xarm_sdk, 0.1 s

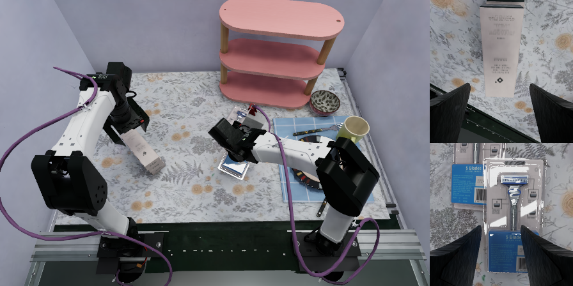R 324 -48 83, 72 -17 -67, -40 -89 -20, 49. L 312 303 169, 20 19 -96, 67 -74 -1, 74. Camera -128 24 852, 51 1 -86, 0 -100 -2
right.set_servo_cartesian([324.3, -48.4, 82.7, -163.5, -45.5, -36.1])
right.set_gripper_position(456)
left.set_servo_cartesian([311.8, 302.5, 169.1, -179.5, -15.8, 42.2])
left.set_gripper_position(694)

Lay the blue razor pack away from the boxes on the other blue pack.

right.set_servo_cartesian([330.9, -61.3, 63.2, -166.4, -45.2, -34.4])
right.set_gripper_position(469)
left.set_servo_cartesian([311.8, 302.6, 168.9, -179.5, -15.8, 42.3])
left.set_gripper_position(691)
